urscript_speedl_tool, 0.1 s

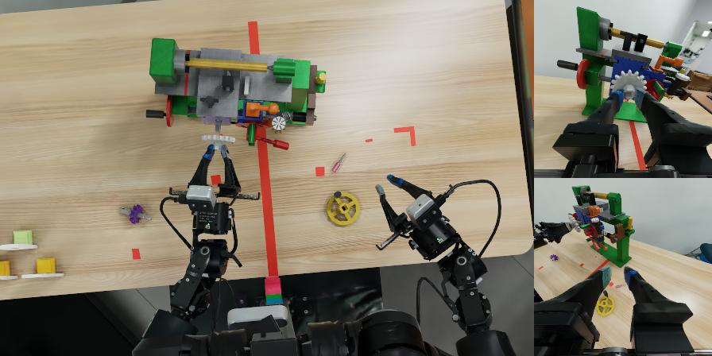R 207 1246 95, -61 26 75, 78 2 63, 19. L -90 1269 158, 6 -2 100, 98 -20 -7, 17. Camera 1470, 0 100 8, 100 0 0

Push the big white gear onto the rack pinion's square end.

speedl(in_tool([0.000, 0.000, 0.000, 0.00, 0.00, 0.00]), a=5) # right
rq_move(203) # right
speedl(in_tool([0.001, -0.003, 0.006, -0.01, -0.08, 0.10]), a=5) # left
rq_move(255) # left
